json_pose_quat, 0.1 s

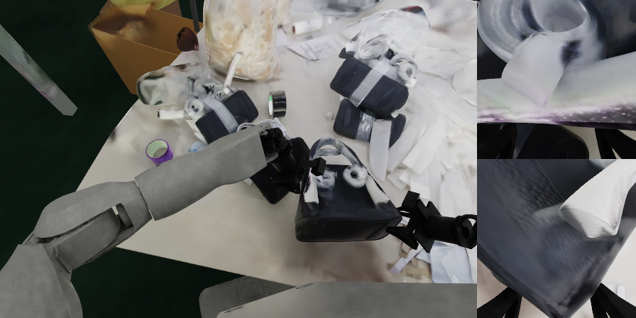R 200 -399 195, 44 30 -84, 58 -81 2, 57. L 387 -210 161, -33 -45 -83, -82 57 1, 68. Base. Head -15 63. Camera 175 42 840, 44 -12 -89, -27 -96 0
{"right": {"position": [0.200, -0.399, 0.195], "rotation": [0.077, -0.913, -0.296, -0.268], "gripper": 0.057}, "left": {"position": [0.387, -0.210, 0.161], "rotation": [0.262, 0.443, -0.848, 0.129], "gripper": 0.068}, "base": [0.000, 0.000, 0.000], "head": [-0.264, 1.092]}

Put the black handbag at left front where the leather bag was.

{"right": {"position": [0.195, -0.422, 0.188], "rotation": [0.066, -0.923, -0.266, -0.270], "gripper": 0.056}, "left": {"position": [0.394, -0.246, 0.153], "rotation": [0.267, 0.409, -0.864, 0.122]}}
